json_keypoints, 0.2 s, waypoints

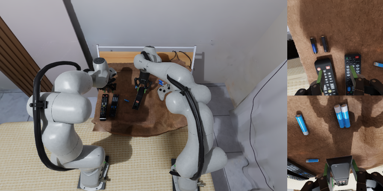R 532 15 73, -48 14 -87, -23 -97 -3, 50. L 515 269 69, -1 0 -100, 2 -100 0, 57. Camera -121 -5 1112, 51 0 -86, 4 -100 2
{"right": {"points": [589.8, -1.4, 176.6, 540.1, 49.0, 73.5, 524.2, -19.0, 71.7]}, "left": {"points": [516.3, 268.9, 188.7, 516.2, 230.2, 68.7, 514.7, 307.6, 68.7]}}

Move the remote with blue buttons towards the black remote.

{"right": {"points": [581.3, -26.8, 191.1, 528.0, 19.9, 93.1, 521.5, -8.6, 87.6]}, "left": {"points": [486.6, 252.8, 190.0, 488.8, 208.6, 69.7, 483.2, 298.2, 70.2]}}
